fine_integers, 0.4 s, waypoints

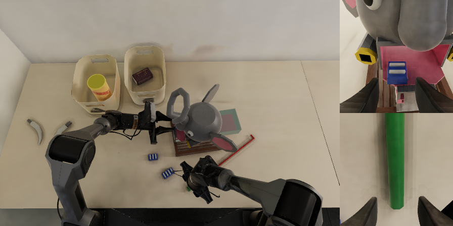R 123 -68 44, -6 5 -100, -82 -57 2, 41. L 343 20 117, 9 -91 -41, -99 -11 1, 38. Camera 21 8 915, 42 1 -91, 0 -100 -1
12281,-6836,4368,-27624,14550,1245,4099,34341,2019,11683,16123,-14413,10306,3761

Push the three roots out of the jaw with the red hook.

12211,-6453,1548,-27662,14506,1209,3978,34861,-631,10919,16189,-14546,10295,3684
